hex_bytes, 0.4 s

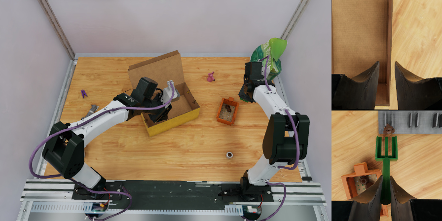R 363 856 564, 30 80 52, 86 1 -50, 13. L -14 823 450, 66 71 26, 41 -5 -91, 23. Camera 956, -1 87 50, 100 1 0

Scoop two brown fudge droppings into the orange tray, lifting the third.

808800807800800800FFF800800800800800800BA4
